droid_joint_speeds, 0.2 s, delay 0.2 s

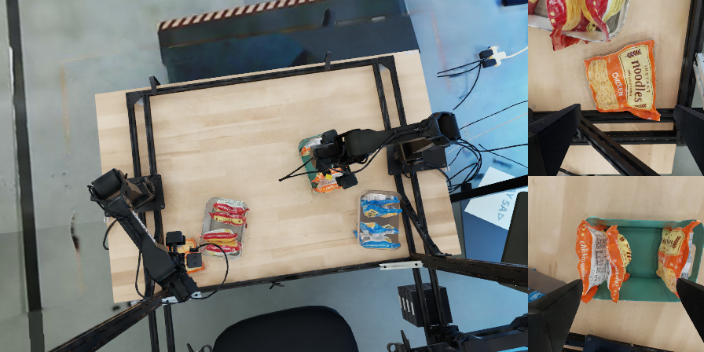R joints 3 88 82 -78 -1 -9, -18 -175 196, -2 9 -100, 98 22 0, 79. L joints -63 89 72 -73 0 -61, -241 344 144, 1 1 -100, -100 6 -1, 79. Camera -209 74 1448, 15 -2 -99, -15 -99 0

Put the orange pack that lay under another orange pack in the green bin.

[0.00, 0.00, 0.00, 0.00, 0.00, 0.00, 0.00, 0.02, -0.01, 0.00, 0.00, 0.00, 0.02, 0.00]
